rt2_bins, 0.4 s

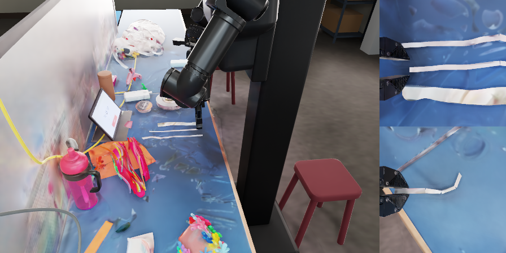R 49 -488 67, 2 -3 -100, -55 -83 2, 9. L 69 -52 30, -6 0 -100, -5 -100 0, 27. Camera 228 1046 815, -9 -81 -58, -99 10 0

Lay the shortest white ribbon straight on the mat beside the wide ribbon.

0 135 125 162 97 114 140 246 132 141 148 128 125 128 185
